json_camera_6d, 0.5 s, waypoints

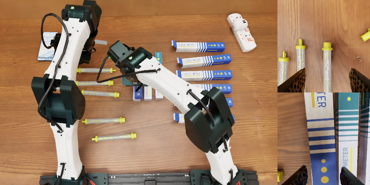R -3 -51 777, 6 8 99, 100 -1 -6, 38. L -234 -136 760, -42 29 86, 1 -94 33, 50. Camera 801, -1 -34 -94
{"right": {"position": [-0.003, -0.051, 0.777], "rotation": [-0.001, -0.997, 0.084, 0.998, -0.006, -0.062], "gripper": 0.038}, "left": {"position": [-0.234, -0.136, 0.760], "rotation": [-0.907, -0.149, -0.394, 0.013, -0.945, 0.327], "gripper": 0.050}}

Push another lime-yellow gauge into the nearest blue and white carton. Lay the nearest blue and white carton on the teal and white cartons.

{"right": {"position": [0.044, -0.044, 0.734], "rotation": [-0.282, -0.959, -0.014, 0.955, -0.282, 0.090], "gripper": 0.060}, "left": {"position": [-0.204, -0.136, 0.761], "rotation": [-0.910, -0.145, -0.387, 0.022, -0.952, 0.304], "gripper": 0.050}}
